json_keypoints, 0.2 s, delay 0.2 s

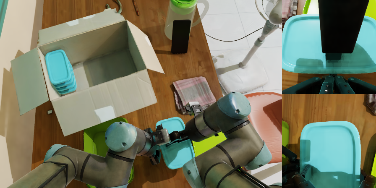R 297 -178 52, -5 40 -92, 12 -91 -40, 83. L 287 -110 36, 4 -40 -92, -99 -12 0, 0. Camera 119 -26 901, 41 -5 -91, -12 -99 0
{"right": {"points": [303.4, -225.6, 161.9, 291.2, -130.9, 72.8, 303.4, -224.6, 31.2]}, "left": {"points": [282.3, -62.1, 145.8, 277.4, -111.3, 35.9, 297.5, -108.9, 35.8]}}

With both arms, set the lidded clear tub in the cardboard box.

{"right": {"points": [303.1, -223.0, 167.3, 290.8, -128.6, 78.1, 302.8, -221.8, 36.8]}, "left": {"points": [282.8, -64.4, 154.0, 278.2, -113.7, 44.2, 298.0, -111.4, 44.2]}}
